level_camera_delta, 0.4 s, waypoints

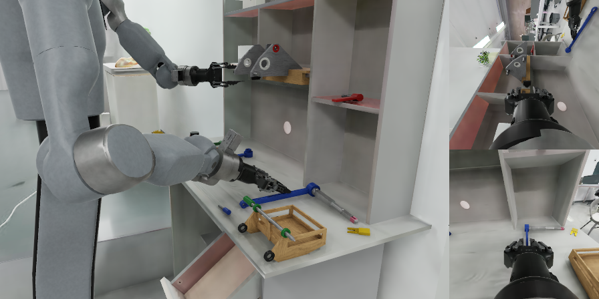R 170 374 879, 82 46 35, 36 7 -93, 22. L 59 85 1230, 93 -4 -38, 2 100 -5, 43. Camera 410, 0 28 96, 100 0 0

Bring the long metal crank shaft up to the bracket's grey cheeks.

R532524511500501501499 L500500500500500500499
